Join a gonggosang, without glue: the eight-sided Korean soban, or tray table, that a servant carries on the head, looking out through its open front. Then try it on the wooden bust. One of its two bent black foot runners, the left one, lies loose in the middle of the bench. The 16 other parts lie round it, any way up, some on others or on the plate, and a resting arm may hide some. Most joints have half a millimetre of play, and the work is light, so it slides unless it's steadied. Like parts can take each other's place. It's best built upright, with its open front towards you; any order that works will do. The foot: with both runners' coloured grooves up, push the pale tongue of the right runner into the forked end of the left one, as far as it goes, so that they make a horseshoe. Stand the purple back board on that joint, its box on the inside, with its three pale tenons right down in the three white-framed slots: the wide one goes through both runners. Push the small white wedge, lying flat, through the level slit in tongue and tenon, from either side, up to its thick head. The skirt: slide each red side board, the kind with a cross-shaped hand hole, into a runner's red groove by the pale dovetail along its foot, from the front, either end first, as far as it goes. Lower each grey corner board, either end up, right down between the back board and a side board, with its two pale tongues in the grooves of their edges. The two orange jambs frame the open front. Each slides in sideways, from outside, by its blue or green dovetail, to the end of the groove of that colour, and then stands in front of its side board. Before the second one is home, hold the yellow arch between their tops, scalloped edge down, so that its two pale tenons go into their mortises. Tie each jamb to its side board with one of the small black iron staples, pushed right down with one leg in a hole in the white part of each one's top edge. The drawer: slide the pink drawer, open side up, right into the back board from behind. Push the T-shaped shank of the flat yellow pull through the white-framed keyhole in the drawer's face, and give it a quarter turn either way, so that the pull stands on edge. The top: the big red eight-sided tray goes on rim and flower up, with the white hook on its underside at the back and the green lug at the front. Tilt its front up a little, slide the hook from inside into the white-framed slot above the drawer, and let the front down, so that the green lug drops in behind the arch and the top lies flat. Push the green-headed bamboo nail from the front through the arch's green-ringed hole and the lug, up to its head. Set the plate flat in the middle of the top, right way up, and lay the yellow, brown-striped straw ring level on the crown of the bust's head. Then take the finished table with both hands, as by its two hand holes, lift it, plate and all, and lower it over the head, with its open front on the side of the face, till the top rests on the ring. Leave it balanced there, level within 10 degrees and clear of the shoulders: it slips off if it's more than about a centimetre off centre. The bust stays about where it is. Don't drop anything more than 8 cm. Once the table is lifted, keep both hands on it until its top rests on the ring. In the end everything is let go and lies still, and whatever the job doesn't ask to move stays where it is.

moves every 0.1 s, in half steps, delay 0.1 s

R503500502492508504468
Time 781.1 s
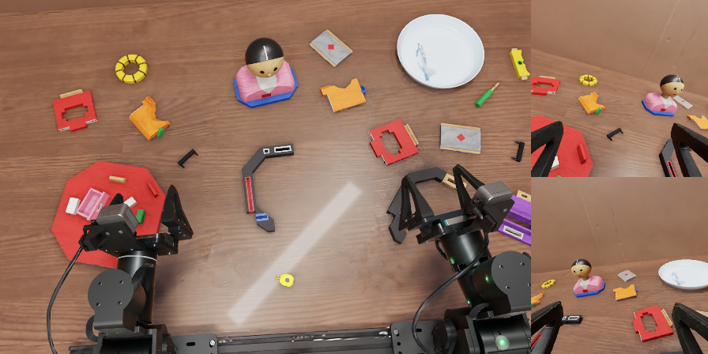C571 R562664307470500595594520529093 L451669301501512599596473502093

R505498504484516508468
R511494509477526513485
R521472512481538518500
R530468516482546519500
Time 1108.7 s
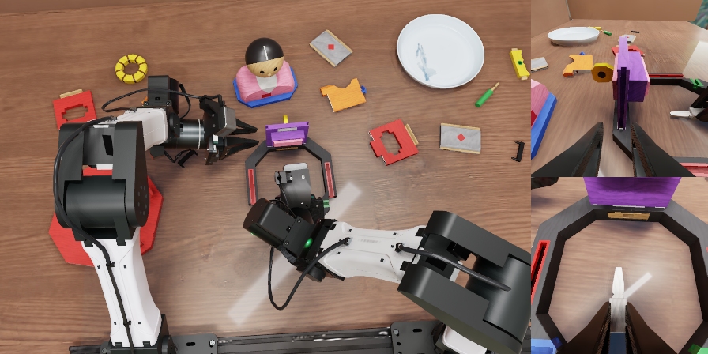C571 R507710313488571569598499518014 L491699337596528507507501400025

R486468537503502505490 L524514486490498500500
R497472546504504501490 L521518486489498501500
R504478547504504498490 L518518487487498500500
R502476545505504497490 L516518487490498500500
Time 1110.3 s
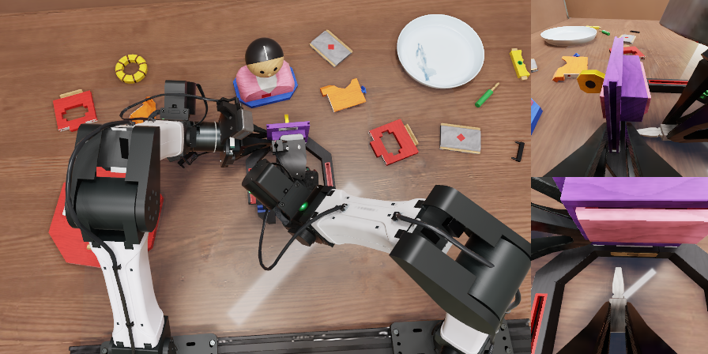C571 R505709325488574566599503515013 L498701336596528506507499400015

R520496503505504494490
R520496503505504494490
R520496503505504494490
R518494504505504494490 L500504500500500500494
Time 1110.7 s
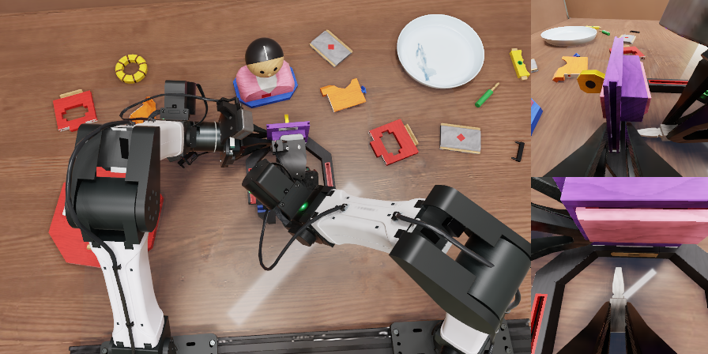C571 R506709325488574566599502515013 L498700336596528506507499400015

R515492504505502497490 L500504500500500500494
R509490505 L498504499
R505490504 L500504497
R499488504 L500504497
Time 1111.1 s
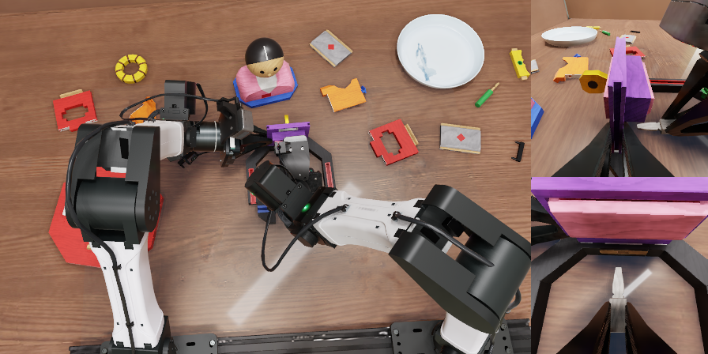C571 R508710325491574567599499515013 L498700336596528507507500400010

R496488502 L500504497
R496488502 L500504497
R496488502 L500504497
R494490501 L500504497
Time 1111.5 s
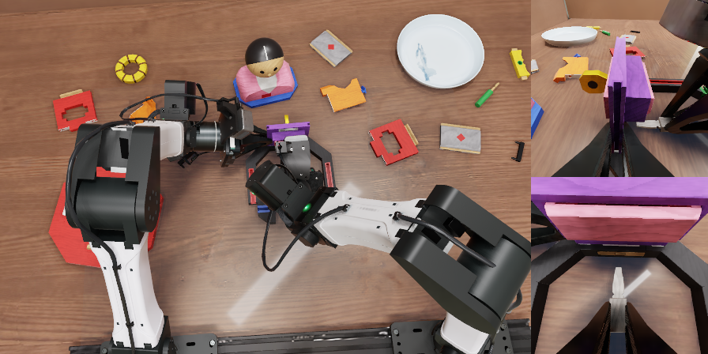C571 R508709325491573567599499514013 L498700336596528507507500400010

R497496500 L500504497
hold
L500504497497500500490
L500504497497500500490
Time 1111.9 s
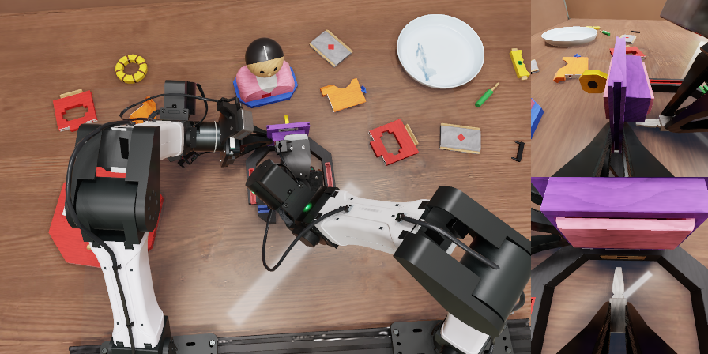C571 R508708325490573568599500514014 L498700336596528507507500400009

L498502499499500502491
hold
hold
hold
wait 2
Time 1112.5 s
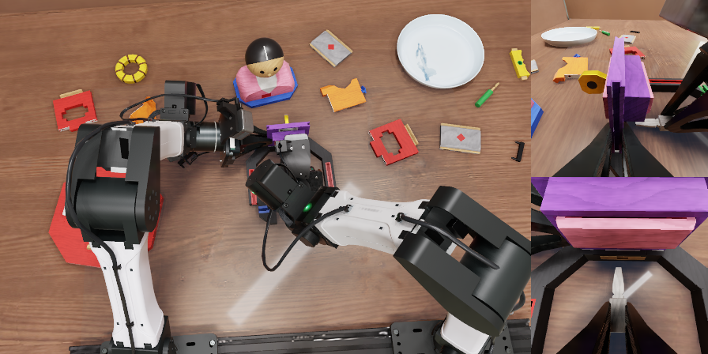C571 R508708325490573568599500514013 L498701336596528506507500400009

hold
hold
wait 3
R502504504
R505506507501500498490
